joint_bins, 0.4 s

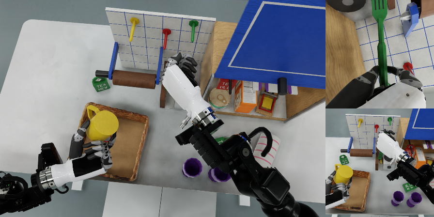R joints 33 -5 49 100 137 13 18, 495 -17 197, 91 -8 -41, 18 96 23, 4, tips -3 153 190, -4 161 211, -19 118 166, -41 124 160, -62 131 156. L joints -22 66 -7 -111 -91 -31 30, 312 169 149, 91 -25 32, -5 -85 -53, 63, tips 13 106 204, 12 185 213, 27 115 170, 49 119 164, 70 124 158. Camera 176 0 757, 32 3 -95, 13 -99 1

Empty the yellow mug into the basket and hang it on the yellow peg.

128 128 128 127 128 128 128 0 128 128 128 128 128 128 128 128 128 128 128 128 128 128 128 123 132 125 128 126 136 128 51 128 128 128 128 128 128 128 128 128 128 128 128 128 128 128
